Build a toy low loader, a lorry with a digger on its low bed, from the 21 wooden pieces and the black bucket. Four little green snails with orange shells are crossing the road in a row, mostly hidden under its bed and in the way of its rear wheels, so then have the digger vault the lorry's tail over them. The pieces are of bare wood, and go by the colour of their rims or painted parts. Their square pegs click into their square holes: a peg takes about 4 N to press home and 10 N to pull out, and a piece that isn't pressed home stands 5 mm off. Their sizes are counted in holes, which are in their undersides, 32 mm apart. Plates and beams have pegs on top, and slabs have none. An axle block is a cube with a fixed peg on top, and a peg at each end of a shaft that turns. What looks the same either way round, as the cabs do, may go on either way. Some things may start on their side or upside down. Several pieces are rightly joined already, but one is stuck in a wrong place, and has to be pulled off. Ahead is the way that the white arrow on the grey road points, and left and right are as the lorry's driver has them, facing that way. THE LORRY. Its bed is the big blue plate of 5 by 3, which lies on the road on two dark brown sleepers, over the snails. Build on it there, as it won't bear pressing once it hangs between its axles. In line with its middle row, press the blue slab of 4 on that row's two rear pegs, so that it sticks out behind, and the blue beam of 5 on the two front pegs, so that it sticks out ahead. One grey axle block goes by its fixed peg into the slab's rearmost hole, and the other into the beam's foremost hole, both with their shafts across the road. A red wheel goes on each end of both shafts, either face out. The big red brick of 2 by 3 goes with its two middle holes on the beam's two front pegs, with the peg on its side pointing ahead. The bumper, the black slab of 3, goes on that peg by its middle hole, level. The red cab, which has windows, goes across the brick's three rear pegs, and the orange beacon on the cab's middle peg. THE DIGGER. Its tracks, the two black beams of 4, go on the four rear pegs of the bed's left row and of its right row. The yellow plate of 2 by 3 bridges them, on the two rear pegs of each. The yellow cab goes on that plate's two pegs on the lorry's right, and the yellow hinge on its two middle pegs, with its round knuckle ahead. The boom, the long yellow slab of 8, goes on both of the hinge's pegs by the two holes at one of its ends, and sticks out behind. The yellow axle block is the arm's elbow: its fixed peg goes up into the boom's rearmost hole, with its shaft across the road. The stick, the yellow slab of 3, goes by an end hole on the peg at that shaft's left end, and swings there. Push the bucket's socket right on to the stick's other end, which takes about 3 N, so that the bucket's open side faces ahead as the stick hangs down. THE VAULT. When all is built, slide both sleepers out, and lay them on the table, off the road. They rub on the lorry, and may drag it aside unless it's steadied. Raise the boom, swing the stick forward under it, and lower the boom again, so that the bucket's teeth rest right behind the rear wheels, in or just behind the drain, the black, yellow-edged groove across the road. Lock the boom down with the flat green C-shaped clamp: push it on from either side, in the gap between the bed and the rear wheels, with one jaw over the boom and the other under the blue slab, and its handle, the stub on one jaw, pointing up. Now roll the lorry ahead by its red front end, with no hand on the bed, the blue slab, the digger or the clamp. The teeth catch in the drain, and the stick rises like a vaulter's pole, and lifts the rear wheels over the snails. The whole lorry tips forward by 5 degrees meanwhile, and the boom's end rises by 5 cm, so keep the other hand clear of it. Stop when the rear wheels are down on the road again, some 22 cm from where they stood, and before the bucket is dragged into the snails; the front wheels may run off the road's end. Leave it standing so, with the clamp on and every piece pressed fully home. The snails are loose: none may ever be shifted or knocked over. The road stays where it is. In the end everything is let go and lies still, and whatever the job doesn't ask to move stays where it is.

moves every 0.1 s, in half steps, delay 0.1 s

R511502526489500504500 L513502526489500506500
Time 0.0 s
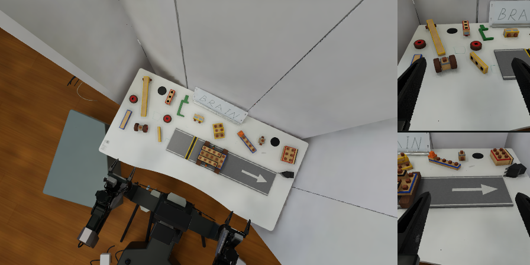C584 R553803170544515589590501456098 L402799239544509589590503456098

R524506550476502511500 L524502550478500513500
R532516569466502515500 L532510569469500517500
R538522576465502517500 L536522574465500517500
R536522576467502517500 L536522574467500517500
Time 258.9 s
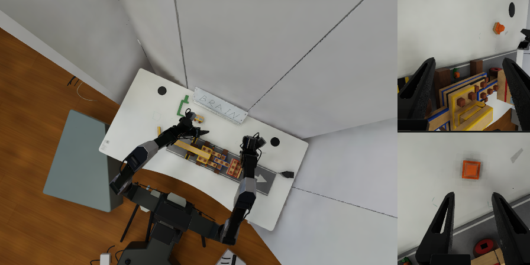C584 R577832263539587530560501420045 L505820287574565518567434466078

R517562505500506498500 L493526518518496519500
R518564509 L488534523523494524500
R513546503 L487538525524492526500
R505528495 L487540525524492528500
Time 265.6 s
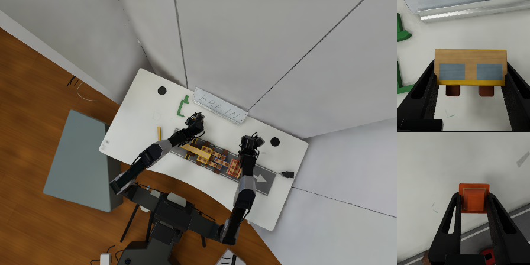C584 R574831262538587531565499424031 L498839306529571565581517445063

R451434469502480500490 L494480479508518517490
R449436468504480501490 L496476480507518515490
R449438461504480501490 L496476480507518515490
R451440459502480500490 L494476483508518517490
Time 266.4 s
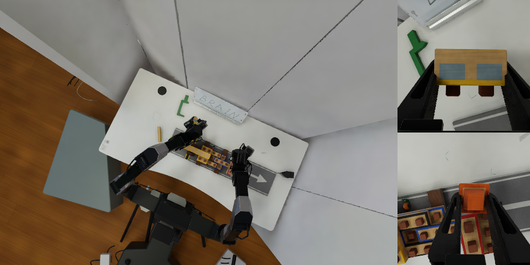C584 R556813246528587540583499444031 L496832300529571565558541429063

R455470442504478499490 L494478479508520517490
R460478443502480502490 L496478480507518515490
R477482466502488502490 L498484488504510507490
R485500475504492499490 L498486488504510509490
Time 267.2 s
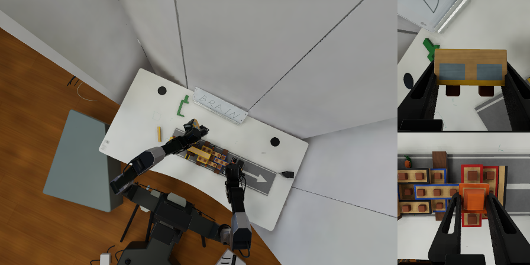C584 R547813233521587545591500458031 L494826295529571564535555424063

R494508493 L498492490504508507490
R499506496 L498492488504510509490
R502508498 L499488486504512509490
R502508498 L497488486504512509490
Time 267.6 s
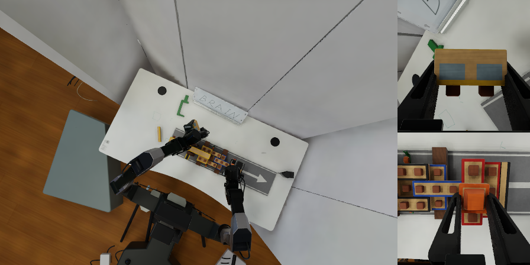C584 R546815232521587546591500459031 L493824293529571564527559423063

R502508500 L498488488504512509490
R502506500 L498492492503506505490
R502504498 L499496494
L499502496
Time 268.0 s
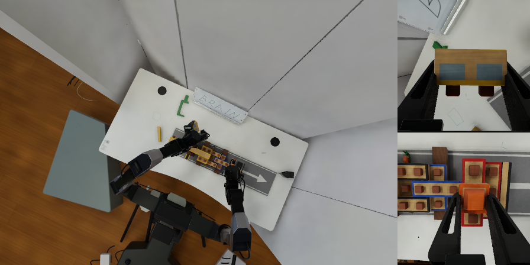C584 R547816232520586546591500459031 L493822292530570565521561424063

hold
hold
hold
hold
hold
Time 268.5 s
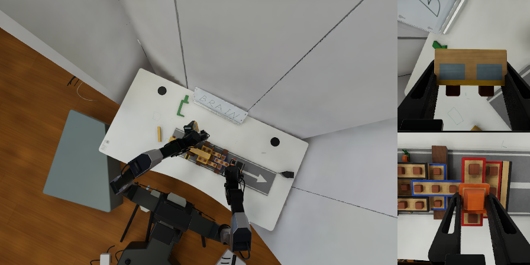C584 R547816232520587546592500460031 L493822291529571564521561424063

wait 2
R502506500504500499490
R504514497506500499490
R503514495
R501508496
R502502500
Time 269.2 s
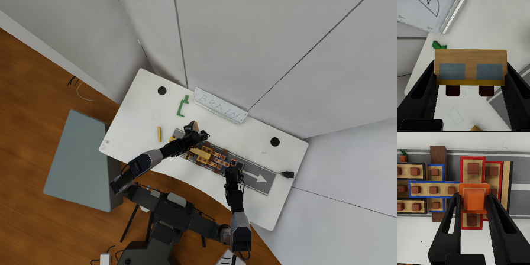C584 R547818232521585548592501460031 L493822291529571564521561424063

R500502500
R500504500
R500506500
R500510500
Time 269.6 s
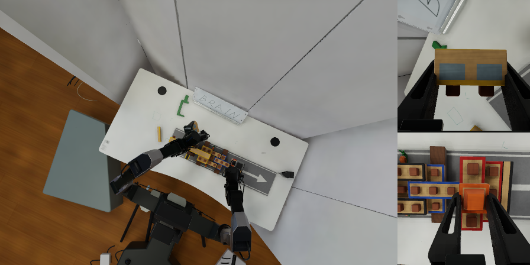C584 R547819232521585548592501460031 L493822291529571564521561424063

R500512500
R498524492494500501490
R499532484490500502490
R499530484488500500490
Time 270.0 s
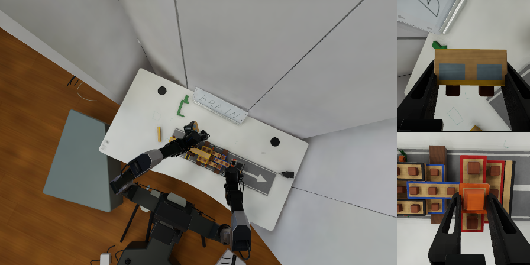C584 R547820232520585549592501460031 L493822291530571564521561424063

R498534478486498501490
R496536472482498502490
R496538468482498502490
R496538468480498502490
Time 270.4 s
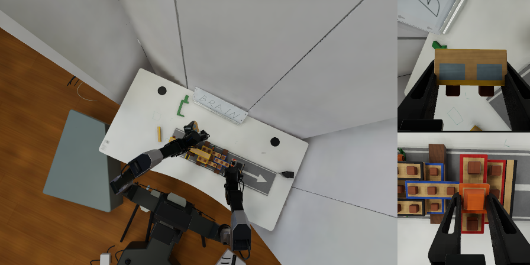C584 R547821232520585548592501460031 L493822291530571564521561424063

R496538468480500502490
R496538468482500502490
R498528478486500501490
R499520486490500500490
R499520484490500500490
R498522482490500500490
R498522482490500500490
R498522482490500500490
R498522482490500500490
R498522482490500500490
R498522482490500500490
R498522482490500500490
